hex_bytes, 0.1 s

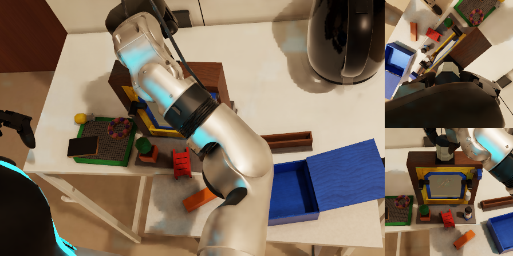R -154 463 395, 2 100 -2, -57 2 82, 39, tips -31 59 128, -28 106 123, -56 44 54. L -415 539 286, 28 94 -21, 58 1 81, 32, tips 7 67 131, 4 106 135, 43 41 59. Camera 708, -17 86 48, 98 20 0

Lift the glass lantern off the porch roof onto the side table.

8027FE75D800800800FFF800800800800800800800800800800800800800800800B6B800800800800800800800800800
